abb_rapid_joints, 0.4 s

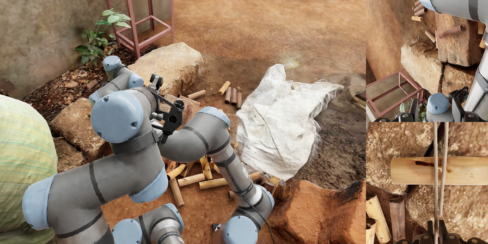R joints -41 -134 -49 -90 88 -35, 620 277 191, -1 -6 -100, 99 -13 0, 11. L joints -68 -46 -95 -86 69 130, 316 91 628, 73 -10 -68, -59 40 -70, 46. Camera -103 31 1100, 57 -4 -82, -3 -100 3
T_ROB_R: MoveAbsJ [-41.3,-134.3,-48.7,-89.8,88.2,-34.5], vmax, fine, tool0;
T_ROB_R: g_MoveTo 11.2;
T_ROB_L: MoveAbsJ [-68.0,-45.6,-94.7,-86.2,69.0,129.6], vmax, fine, tool0;
T_ROB_L: g_MoveTo 46.4;

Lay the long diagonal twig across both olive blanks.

T_ROB_R: MoveAbsJ [-41.3,-134.2,-45.6,-92.9,88.2,-34.5], vmax, fine, tool0;
T_ROB_R: g_MoveTo 15.8;
T_ROB_L: g_MoveTo 46.8;
